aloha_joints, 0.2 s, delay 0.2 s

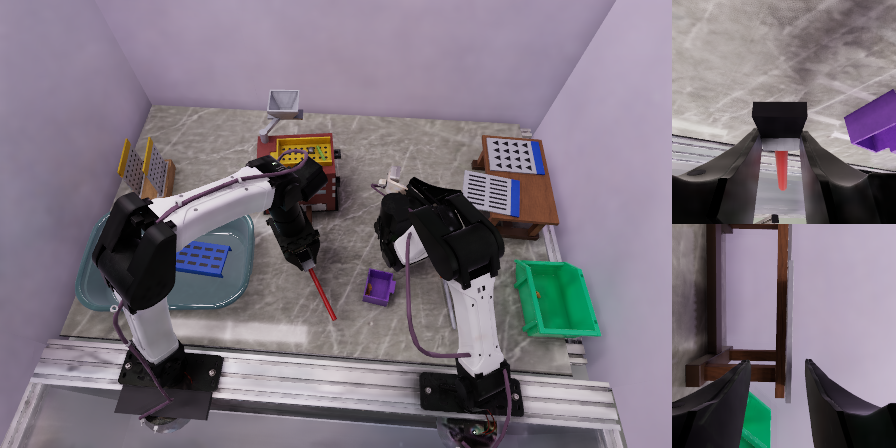R joints 27 129 51 76 75 -90, 416 -279 98, 69 -73 -1, 3 2 100, 39. L joints -38 107 83 -64 7 -69, 236 50 87, -4 -12 -99, 51 -86 8, 25. Camera -104 -37 849, 49 3 -87, 7 -100 1
[-0.669, 1.875, 1.447, -1.111, 0.117, -1.202, 0.29, 0.477, 2.251, 0.887, 1.327, 1.306, -1.574, 0.45]

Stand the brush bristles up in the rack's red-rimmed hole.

[-0.574, 1.744, 1.543, -1.206, 0.103, -1.080, 0.00, 0.414, 2.215, 0.843, 1.373, 1.228, -1.577, 0.47]
